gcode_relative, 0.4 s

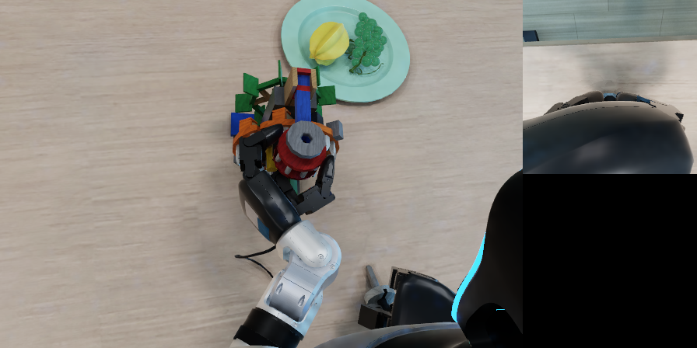R 116 -111 29, 15 2 -99, -10 99 1, 13, tips -32 76 131, -33 94 124, -59 42 53. L 296 36 178, 79 -55 25, 58 82 -3, 62, tips 29 48 120, 30 118 123, 54 44 49. Camera 6 210 728, 41 -20 -89, -6 -98 19

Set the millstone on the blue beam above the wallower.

T1 G91 G1 X0.3 Y-0.6 Z24.8 A0.0 B0.7 C-0.3 S0.0
T2 G91 G1 X0.0 Y0.0 Z0.0 A0.0 B0.0 C0.0 S18.0
